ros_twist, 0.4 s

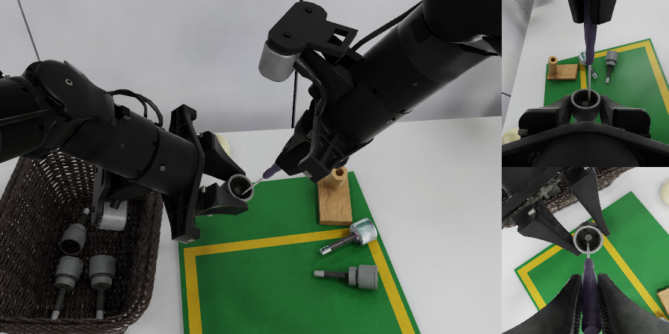R 350 -98 245, 27 49 -83, 84 -54 -5, 10. L 381 -40 170, 17 -69 -71, -96 6 -29, 32. Camera 5 -9 583, 70 -10 -71, -14 -99 0

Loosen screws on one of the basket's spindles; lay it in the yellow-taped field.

right_twist: {linear: {x: -0.015, y: 0.008, z: -0.005}, angular: {x: 0.63, y: 1.08, z: -1.76}}
right_gripper: {position: 0.000}
left_twist: {linear: {x: -0.004, y: -0.004, z: 0.004}, angular: {x: 0.00, y: 0.00, z: 0.00}}
left_gripper: {position: 0.000}
